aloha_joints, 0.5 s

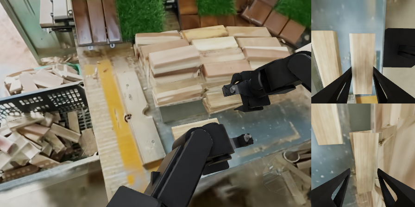R joints -66 13 62 -23 8 63 13, 619 -201 45, 20 14 -97, 98 -2 20, 67. L joints 52 -3 -68 52 39 -43 -65, 471 -51 21, 2 -20 -98, -100 -2 -1, 47. Camera 392 173 583, 41 -21 -89, -23 -97 12
[0.909, -0.053, -1.183, 0.915, 0.684, -0.749, -1.135, 0.47, -1.146, 0.231, 1.084, -0.408, 0.137, 1.108, 0.223, 0.67]

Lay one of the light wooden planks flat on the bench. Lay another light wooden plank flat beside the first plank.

[0.898, -0.055, -1.182, 0.914, 0.688, -0.757, -1.132, 0.37, -1.146, 0.213, 1.094, -0.390, 0.152, 1.100, 0.213, 0.69]
